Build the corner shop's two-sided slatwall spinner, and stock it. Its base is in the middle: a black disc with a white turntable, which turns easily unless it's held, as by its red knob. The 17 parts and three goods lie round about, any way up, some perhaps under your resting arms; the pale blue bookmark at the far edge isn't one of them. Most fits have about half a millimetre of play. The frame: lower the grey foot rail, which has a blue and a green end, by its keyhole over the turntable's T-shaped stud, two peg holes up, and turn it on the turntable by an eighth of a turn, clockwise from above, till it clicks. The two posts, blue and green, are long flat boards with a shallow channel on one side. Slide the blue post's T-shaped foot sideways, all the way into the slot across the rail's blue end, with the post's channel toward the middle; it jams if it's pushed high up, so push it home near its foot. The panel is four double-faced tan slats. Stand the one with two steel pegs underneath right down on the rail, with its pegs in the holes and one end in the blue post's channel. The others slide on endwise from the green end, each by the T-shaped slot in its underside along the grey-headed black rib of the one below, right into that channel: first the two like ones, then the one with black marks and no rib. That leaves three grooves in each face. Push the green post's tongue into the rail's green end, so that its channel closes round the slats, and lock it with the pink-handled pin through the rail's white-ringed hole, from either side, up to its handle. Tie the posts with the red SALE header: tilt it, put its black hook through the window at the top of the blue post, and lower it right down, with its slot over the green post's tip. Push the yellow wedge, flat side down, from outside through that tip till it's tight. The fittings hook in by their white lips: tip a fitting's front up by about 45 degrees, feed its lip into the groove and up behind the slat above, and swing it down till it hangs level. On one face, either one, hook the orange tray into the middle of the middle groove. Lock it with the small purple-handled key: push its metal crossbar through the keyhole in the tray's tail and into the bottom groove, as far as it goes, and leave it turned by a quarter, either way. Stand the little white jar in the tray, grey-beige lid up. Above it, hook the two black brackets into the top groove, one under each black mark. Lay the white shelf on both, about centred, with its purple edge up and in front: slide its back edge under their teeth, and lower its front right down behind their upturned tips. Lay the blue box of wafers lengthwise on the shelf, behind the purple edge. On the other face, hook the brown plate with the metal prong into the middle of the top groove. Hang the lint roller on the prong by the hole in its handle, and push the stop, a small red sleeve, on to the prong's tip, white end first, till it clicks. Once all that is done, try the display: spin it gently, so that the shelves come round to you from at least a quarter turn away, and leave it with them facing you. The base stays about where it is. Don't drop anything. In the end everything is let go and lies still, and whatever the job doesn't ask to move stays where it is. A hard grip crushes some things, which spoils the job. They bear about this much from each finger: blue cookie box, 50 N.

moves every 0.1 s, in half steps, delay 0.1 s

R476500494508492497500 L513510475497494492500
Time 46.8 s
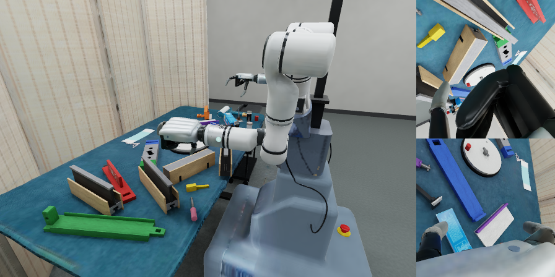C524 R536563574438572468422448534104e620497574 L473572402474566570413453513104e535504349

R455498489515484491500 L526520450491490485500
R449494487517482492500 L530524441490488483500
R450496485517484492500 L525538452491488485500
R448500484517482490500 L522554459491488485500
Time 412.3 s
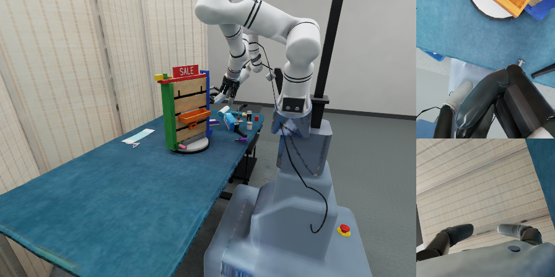C524 R495567568423489563469592477034e549478538 L524565495503599487515513598039e503473410

R496530520495514502500 L522538514501508494500
R494548524491518505500 L525550522501512492500
R496560529489522504500 L538562523501514487500
R497536516492512503500 L523538512501508492500
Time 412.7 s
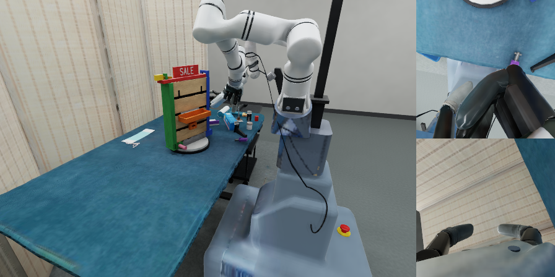C524 R493575573432490572463590477034e547485540 L530574499507599488523510597039e500485413

R498510504 L522538514501508494500
R501500503 L525552522503512493500
L534562523503514488500
L520538513501508492500
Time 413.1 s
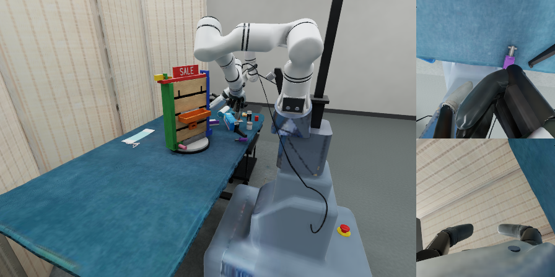C524 R493578574434492575461589476034e547488541 L534583503512599489531507595039e499496416

L520538515501506494500
L525552522501510492500
L530558522502512490500
L520538515502508494500
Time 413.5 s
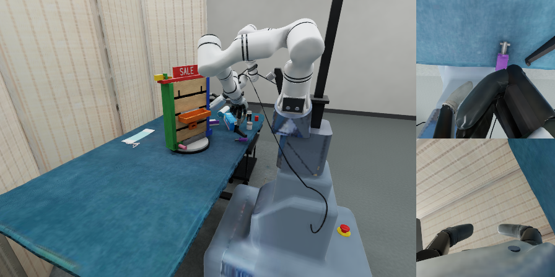C524 R493578574434492575461589476034e547488541 L539593507516598489538504593039e500507419

L517532512500506496500
L516532513500506496500
L514530513502506496500
L513524510502504496500
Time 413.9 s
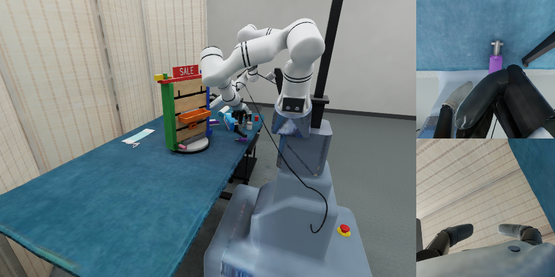C524 R493578575434492575461589476035e547488541 L541600510518598489542503591039e502514421

L509520508502502496500
L510514507502504496500
L508512506
L508512506
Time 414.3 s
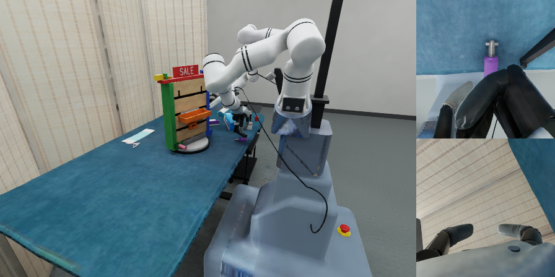C524 R493578575434492575461589476035e547488541 L543603511520597489544501590039e503519422

L508512506501502498500
L508512506
L505508504
L504502502
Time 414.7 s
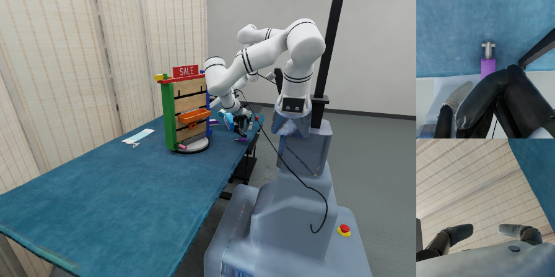C524 R493578575434492575461589476035e547488541 L544606512521597489545500589039e504521423

hold
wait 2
L504516500
L508532497
L511532496
